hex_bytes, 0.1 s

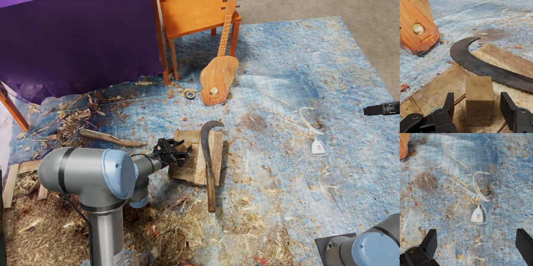R 545 649 452, -6 87 49, 99 0 13, 87. L -59 1023 517, 66 44 60, 65 6 -76, 54. Camera 1135, 0 87 50, 100 0 0

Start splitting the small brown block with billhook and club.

7E47B482B8008188010098587FF71C80080080061B
